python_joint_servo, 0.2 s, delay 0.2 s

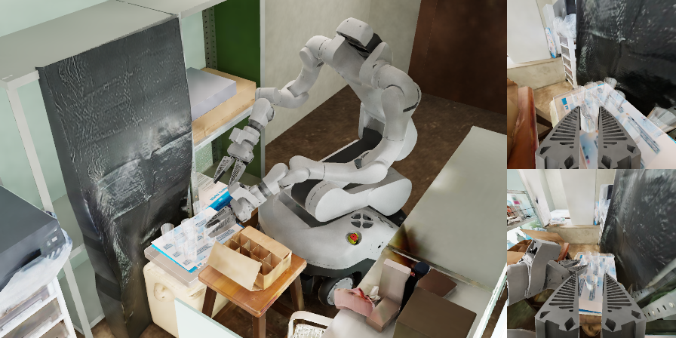R joints -69 -31 -1 -145 47 -63 -19, 493 -137 119, 76 28 -59, 34 -94 -1, 59. L joints 50 0 30 -98 -11 40 19, 607 -46 4, 81 -22 -54, -26 -96 0, 43. Camera 1290 1246 1272, -46 -68 -56, -83 56 0
right.servo_j([-1.210, -0.546, -0.009, -2.539, 0.815, -1.108, -0.333])
right.gripper.move(0.059)
left.servo_j([0.870, 0.001, 0.522, -1.718, -0.188, 0.701, 0.334])
left.gripper.move(0.043)

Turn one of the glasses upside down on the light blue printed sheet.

right.servo_j([-1.204, -0.548, -0.010, -2.542, 0.815, -1.113, -0.338])
right.gripper.move(0.058)
left.servo_j([0.867, 0.002, 0.525, -1.703, -0.184, 0.685, 0.335])
left.gripper.move(0.031)
